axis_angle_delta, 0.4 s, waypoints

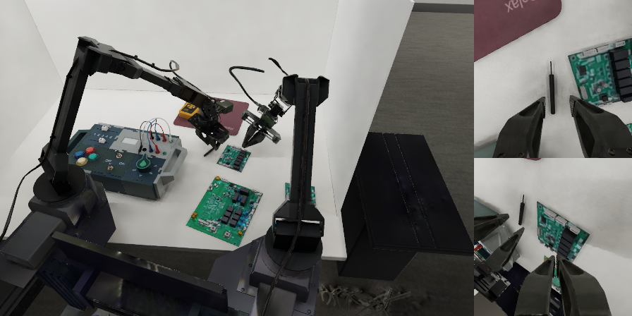R 397 -77 56, -43 51 -74, 2 -82 -57, 0. L 383 39 36, 13 -5 -99, -41 -91 0, 32. Camera -368 -282 819, 66 20 -72, 29 -96 0

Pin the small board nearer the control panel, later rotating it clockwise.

right position: 0.0 0.0 0.0
left position: 0.7 -0.6 0.7; rotation: -0.55 -0.83 0.06 1.7; gripper: 3.1
